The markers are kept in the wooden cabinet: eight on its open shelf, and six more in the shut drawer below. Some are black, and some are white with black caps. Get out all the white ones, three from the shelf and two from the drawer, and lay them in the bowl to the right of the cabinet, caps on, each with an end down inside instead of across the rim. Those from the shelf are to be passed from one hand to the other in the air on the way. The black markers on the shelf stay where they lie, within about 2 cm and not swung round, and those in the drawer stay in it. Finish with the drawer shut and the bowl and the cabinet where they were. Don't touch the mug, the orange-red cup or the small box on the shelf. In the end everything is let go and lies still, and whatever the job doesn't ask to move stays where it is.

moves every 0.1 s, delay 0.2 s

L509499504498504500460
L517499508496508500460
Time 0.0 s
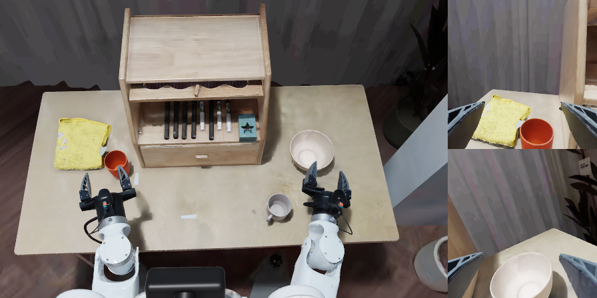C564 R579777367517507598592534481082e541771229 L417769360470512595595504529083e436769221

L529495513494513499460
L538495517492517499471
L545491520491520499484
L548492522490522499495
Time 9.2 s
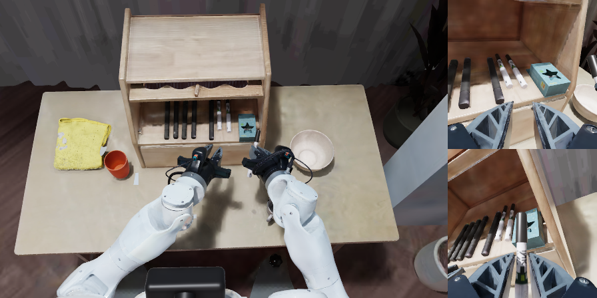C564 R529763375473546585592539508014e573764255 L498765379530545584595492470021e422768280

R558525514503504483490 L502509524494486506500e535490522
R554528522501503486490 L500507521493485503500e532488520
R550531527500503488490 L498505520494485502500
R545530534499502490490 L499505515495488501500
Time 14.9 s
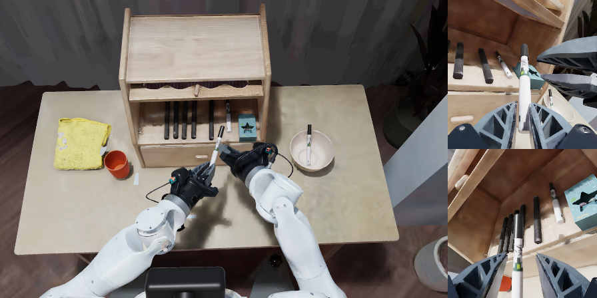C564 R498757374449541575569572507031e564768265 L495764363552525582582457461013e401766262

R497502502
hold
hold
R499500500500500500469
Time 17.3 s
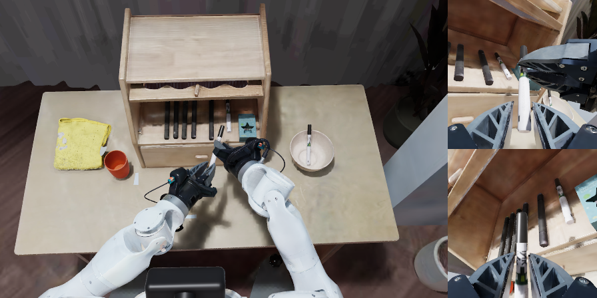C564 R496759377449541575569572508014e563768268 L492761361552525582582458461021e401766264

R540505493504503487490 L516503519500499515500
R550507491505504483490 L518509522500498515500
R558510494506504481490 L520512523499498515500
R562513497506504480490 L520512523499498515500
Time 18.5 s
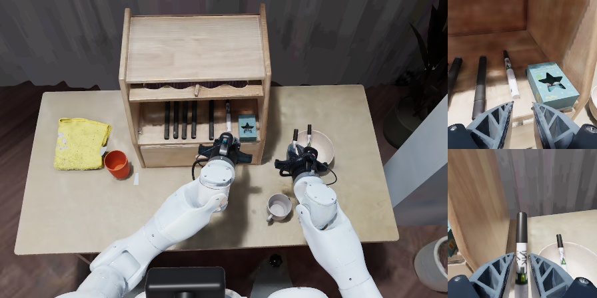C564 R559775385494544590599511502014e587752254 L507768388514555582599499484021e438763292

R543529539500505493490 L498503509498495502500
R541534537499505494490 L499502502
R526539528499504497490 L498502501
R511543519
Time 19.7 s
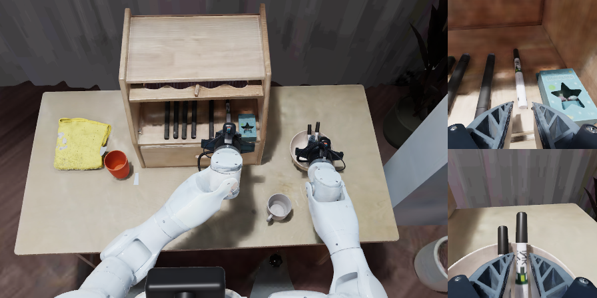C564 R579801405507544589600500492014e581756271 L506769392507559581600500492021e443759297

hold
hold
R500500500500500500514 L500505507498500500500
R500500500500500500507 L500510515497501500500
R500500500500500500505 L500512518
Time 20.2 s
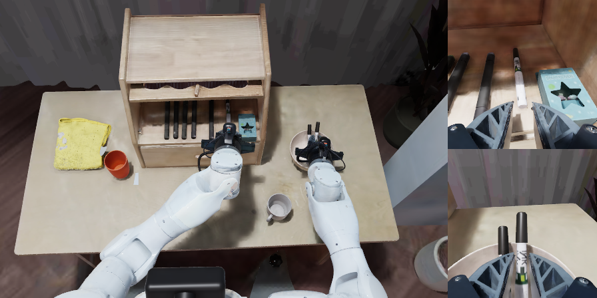C564 R579801405507544589600500492015e581756271 L506770393507560580600500492021e443758298

L499513518499500500500
L499513515
L499511513
L500506507
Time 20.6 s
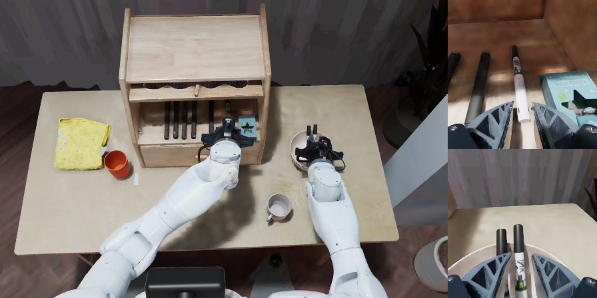C564 R579801405507544589600500492021e581756271 L506775400507561579600500491021e443756300

L500502502
hold
hold
R500500500500500500510 L501499500500500500480
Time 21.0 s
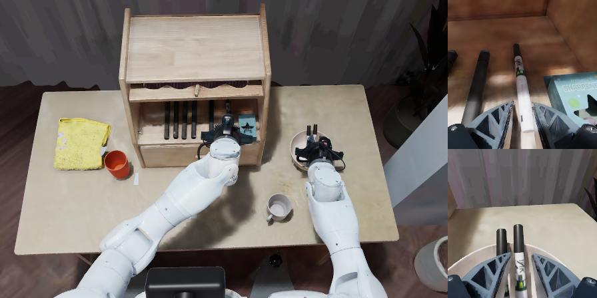C564 R579801405507544589600500492021e581756271 L506777402507562579600500491021e443755301

R500500500500500500510 L501499500500500500480
R500500500500500500506 L501500500500500500488
L500500500500500500488
L500500500500500500488
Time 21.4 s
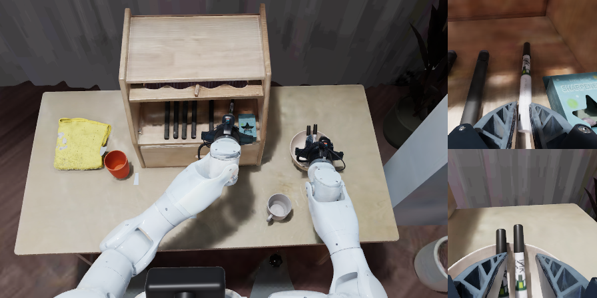C564 R579801405507544589600500492030e581756271 L506777402507561579600500491013e443755301

hold
R500489495 L501488496
R500478491 L501477492
R496462482500499501500 L503470473506499499490
R490453475500499503500 L501471455511497498490
R473455468499497508500 L498482443512503490490
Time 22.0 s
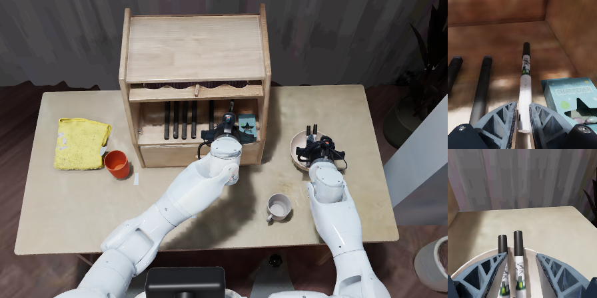C564 R579794402506545589600502492031e584754266 L505769397505559581600501493013e441758298

R458464463498495513500 L491488442513508483490
R452470460497494515500 L483495450509512480490
R452471460497494516500 L485495458506517477490e431511453
R449472464497495516500e485514478 L480495469504515479490e436501455
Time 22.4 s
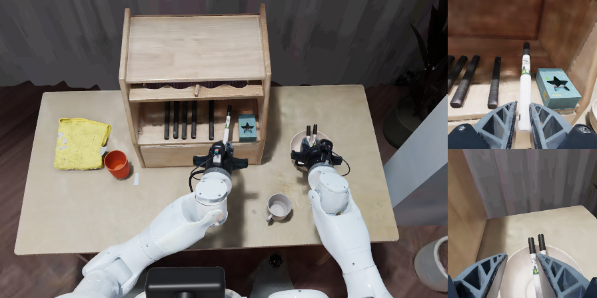C564 R567779389496548588599516496031e587753257 L503765378518544588598487486013e428766286

R447473468497495516500e480518485 L480497473503513481490
R442472476498494517500 L486496481503509486490
R440473481498494517500 L490499486502506492490
R436475488497495517500 L497498492501504496490
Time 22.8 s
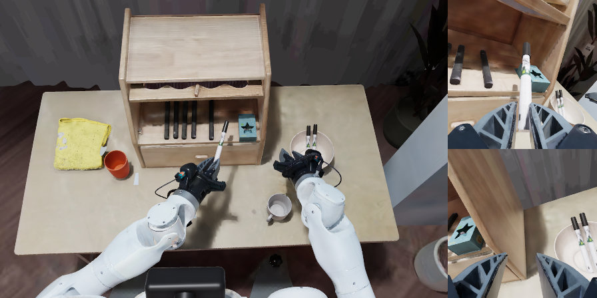C564 R543768374475549583591542503031e581758251 L496764365549527583584460464013e404766268

R434476493497494517500 L498499498
R432476496498494516500e481512526 L500498500
R434477497498494516500e479512526
R444488507499495512500
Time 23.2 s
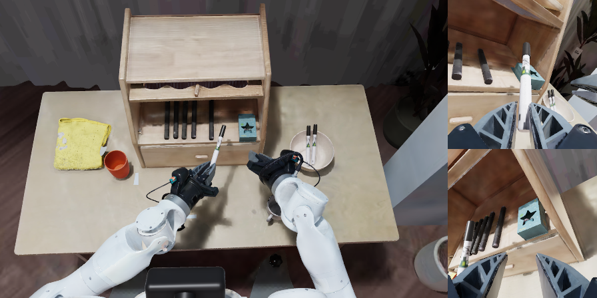C564 R517759369458545578578563505031e572765257 L495764363552525581582458461013e399764265

R456499519499497508500
R471508520499498503500
R482508518
R492505510
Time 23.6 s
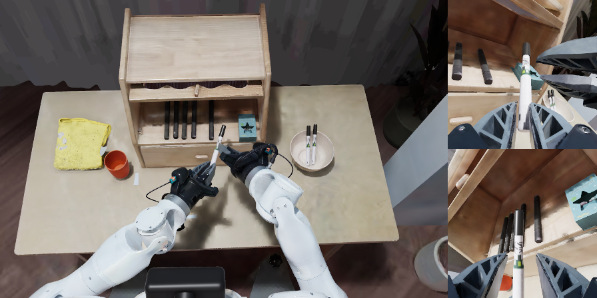C564 R498757374449541575569572508031e564768265 L495764363552525581582458461013e399764265

R497502503
hold
hold
hold
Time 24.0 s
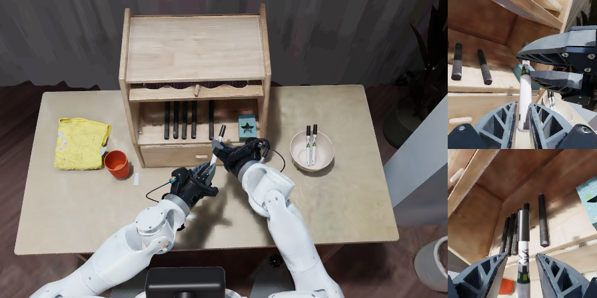C564 R496758377448541575569572508031e562768269 L495763363552525581581458460013e399764265

R500500500500500500469
R500500500500500500469
R500500500500500500483
R500500500500500500486
R500500500500500500486
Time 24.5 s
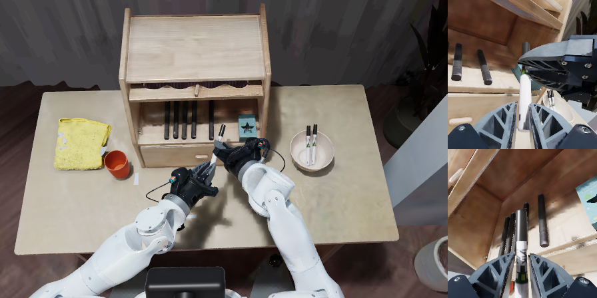C564 R496758377449541575569572508014e562768269 L495763363552525581581457460013e399764265

R500500500500500500486
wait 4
L500500500500500500516
L500500500500500500516
L500500500500500500512
hold
hold
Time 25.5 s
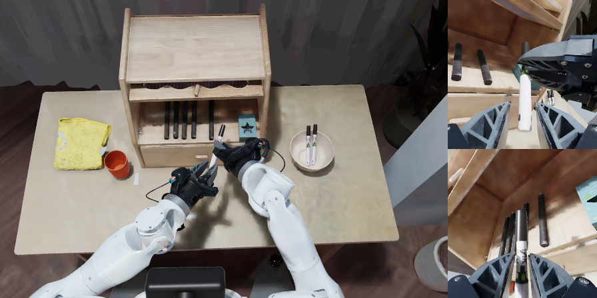C564 R496758377448541575569572508014e562768269 L495763363552525581581458460028e398764264

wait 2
L494497491
L488495482
R510501497501501497490 L484506487496499492500
R520502495502502494490 L482519495492498485500
R536504492503503488490 L482531506489497483500
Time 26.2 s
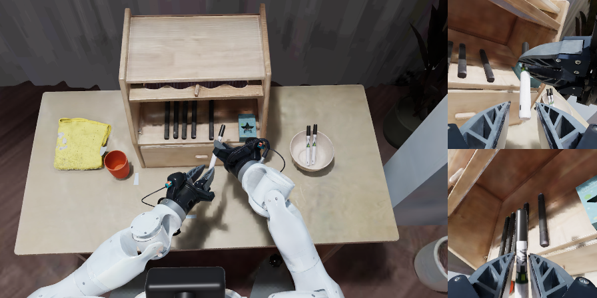C564 R498759377449541576570571508014e564768267 L492763358554523581579453461028e395763260

R546506491505503484490 L485534512489497483500
R555509494506504482490 L485535516489496483500
R559514496505505480490 L485535515489496483500
R561516499505505480490 L487535516489496483500e514510491
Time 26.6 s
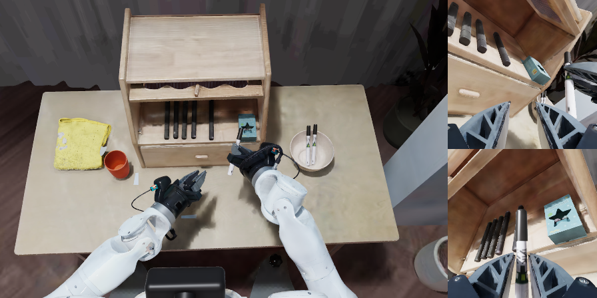C564 R515760375462544581583555509014e573763261 L486775362558520579564428472028e394763254

R559517501505504480490 L488535516489497483500e517511494
R559521507504504481490 L491534518489497483500
R558523512504503482490 L493533520489496483500
R554527521503501485490 L499528522490497483500
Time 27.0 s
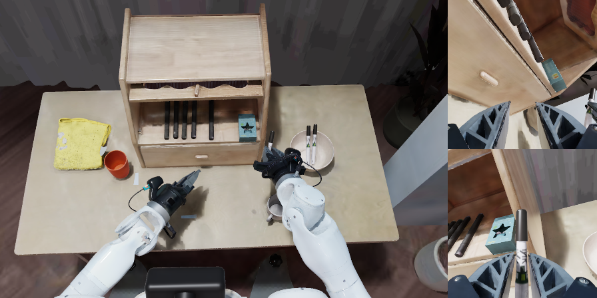C564 R539766377480545587596528508014e584756253 L483787368560516578542411486028e400767252

R550529527502500487490e509491510 L501526524490497484500
R544530535501499489490e503496521 L501520520493498488500
R538530540500498492490 L501515514495498492500
R533533541500498493490 L500509507497499497500
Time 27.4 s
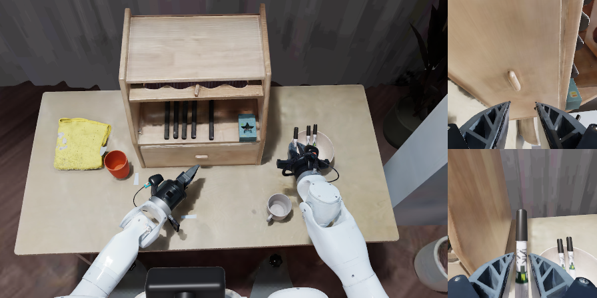C564 R558777388487543589599509510014e589750256 L484796376561511579520402498028e408770256

R530537539500498493490 L500504502
R517541527500499496490 L499501501
R508541517 L499501500
R501535507
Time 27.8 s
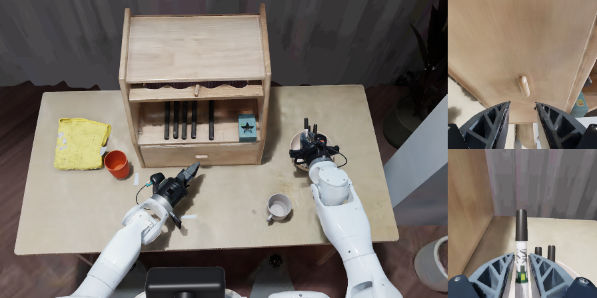C564 R569791403488543590599500513014e587751267 L484798378561511579517402501028e410771258

R501525503
R500511501
R499504500
hold
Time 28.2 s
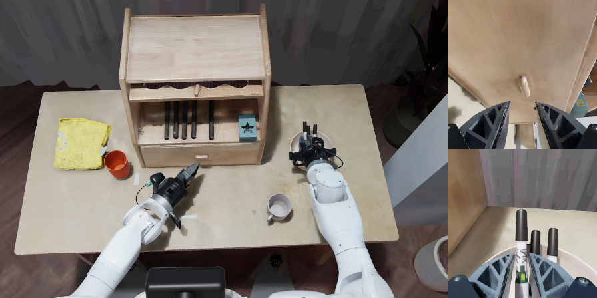C564 R569801405488543589599500513014e583754271 L484798378561511579517402501028e410771258

hold
R500501500499500500514 L503501508
R500501500499500500507 L506501516
R500500500500500500505 L508500518
L508501516
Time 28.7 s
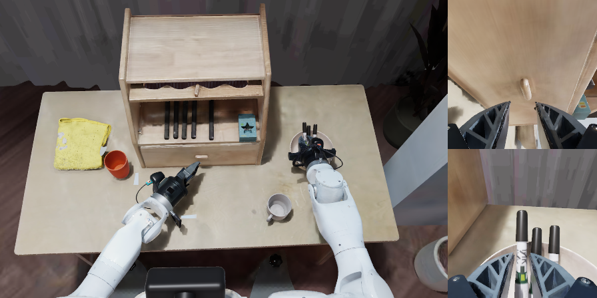C564 R569801405488544589599500513023e583754271 L484798381560511579517402501028e411771260

L505501509
L502500503
hold
hold
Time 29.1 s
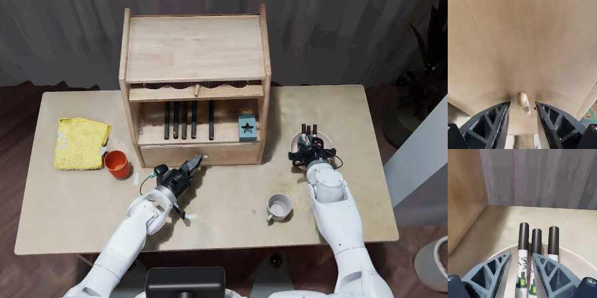C564 R569801405488544589599500513022e583754271 L486798385560511579518402501028e414771264

hold
L501500500500500499473
L501500500500500499473
L501500500500500500487
L500500500500500500490
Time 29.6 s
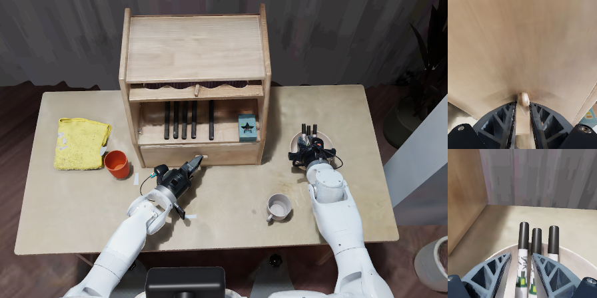C564 R569801405488544589599500513022e583754271 L486798385561511579517401501011e414771264

L500500500500500500490
L500500500500500500490
R500493497 L501500488
R500486495 L501500476
R501473491 L501500464
R500467488 L501500459
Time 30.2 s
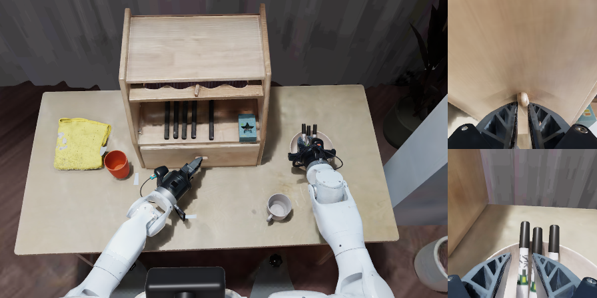C564 R569799404488544589599500513022e585753269 L486798381560511579517401501011e413771260

R492463481 L501500454
R485462474 L501500452
R475468469499499500500 L501500451e492493459
R470473468 L501500452e494492459
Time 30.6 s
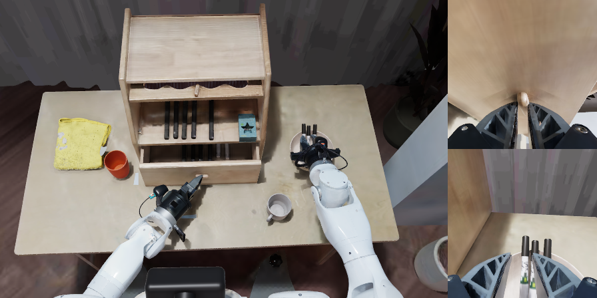C564 R567786396489544589599501512022e589749262 L487798363560511579517401501011e408770247

R467477467 L501500451
R469479468499499499500e497503479 L501500451
R473482472e495505484 L500500455
R477482478 L500500460
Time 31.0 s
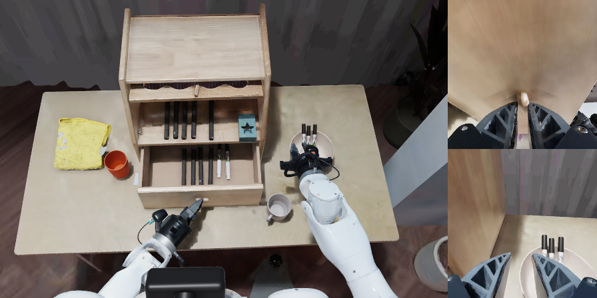C564 R556777383489547588599500512022e591748254 L488799344560511579517402500011e405766232

R484488484 L500500467
R488491488500500501500 L500500472
R494495494 L500500484
R498497499 L499500495e502498493
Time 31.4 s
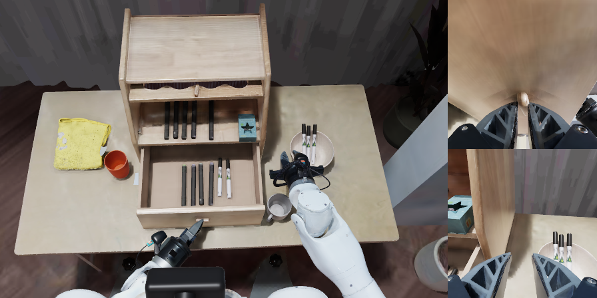C564 R549772375489547588599500512022e590749250 L488799330561511579517401501011e403762224

Le503500496
hold
hold
hold
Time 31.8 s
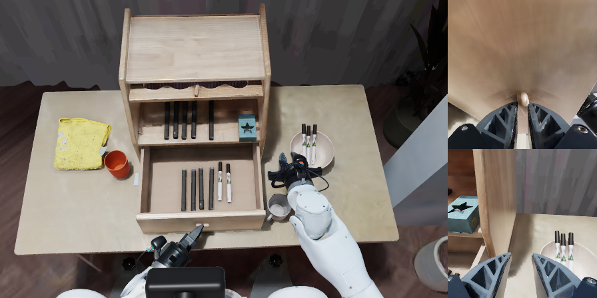C564 R548772375489547588599501512022e590750249 L488799329561511579517401501011e403760221

R489500499499501500500
R478501497497501500500
R459501495496501501500
R450501495496502501500
R438501494495501502500
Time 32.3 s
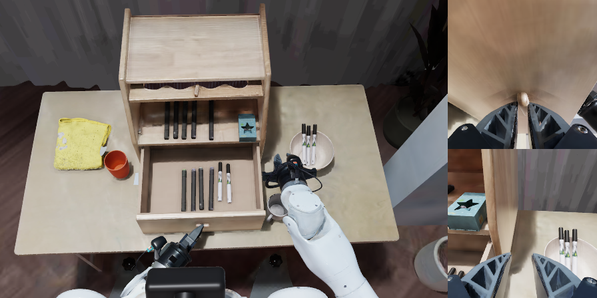C564 R542773373493551586600500509022e584755253 L488799329561511579517401501011e403760221

R435501494495501502500
R435511495492501502500e454523534
R439523496489502500500e455516535
R459540501486501496500
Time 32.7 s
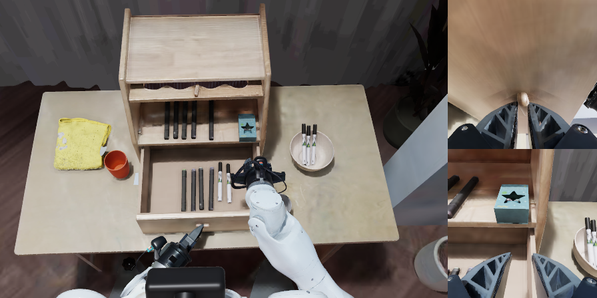C564 R518776370495559580600502505022e567767263 L488799329561511579517401501011e403760221

R473553504483500495500
R492554506484501495500
R497549506486500495500e497494523
R501536504490501496500e506492522
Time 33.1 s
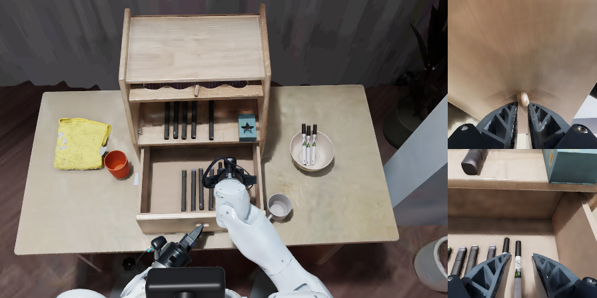C564 R506795370500575566600497504022e554770273 L488799329561511579517401501011e403760221

R504523505494501496500
R501511503497500498500
R500504501
hold
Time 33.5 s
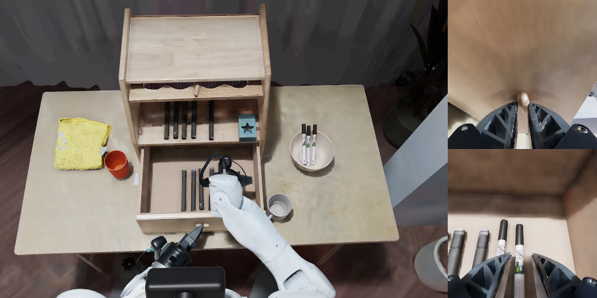C564 R507806372504582557600492503022e553768278 L488799329561511579517401501011e403760221

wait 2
R500508502499500500500
R500515503497500500500
R502518503
R501517504498500499500e510492511
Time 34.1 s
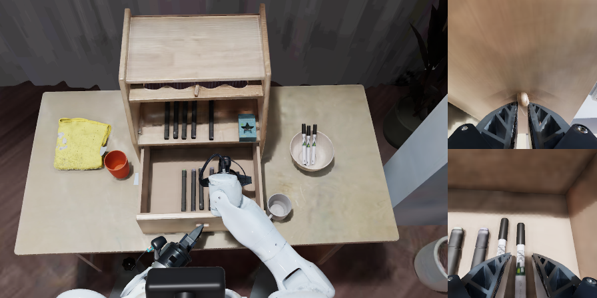C564 R507809372504583556600492504022e554768280 L488799329561511579517401501011e403760221

R502516503e512491512
R503512504
R501507501
R501502500
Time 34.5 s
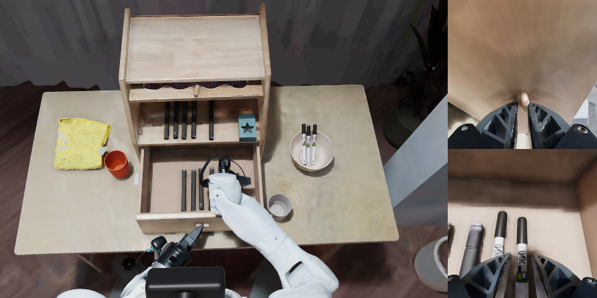C564 R506815373504584554600492504022e555766282 L488799329561511579517401501011e403760221

hold
hold
R501501500501501500478
R501501500501501500478
